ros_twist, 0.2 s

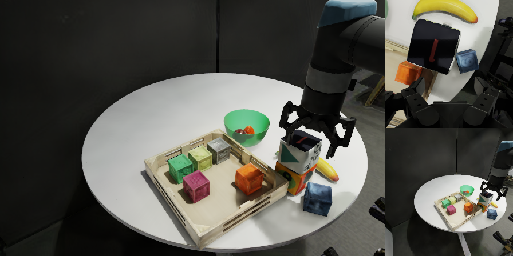R 431 63 178, 0 0 -100, -94 -33 0, 78. Camera 208 521 555, 69 -45 -57, -57 -82 -5

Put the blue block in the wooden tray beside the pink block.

twist: {linear: {x: -0.110, y: -0.053, z: 0.006}, angular: {x: 0.02, y: 0.02, z: 0.64}}
gripper: {position: 0.078}
